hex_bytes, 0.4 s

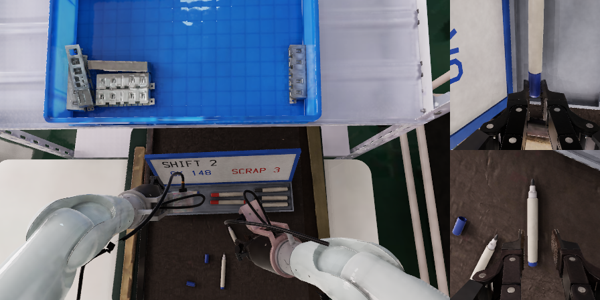R 10 787 -67, -36 93 4, 85 31 42, 23. L -202 786 55, 5 98 21, 3 21 -98, 10. Camera 871, -4 97 22, 100 5 0

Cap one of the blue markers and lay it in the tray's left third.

7FA80186283F7C87F2C177EA7F5852800800800FFF
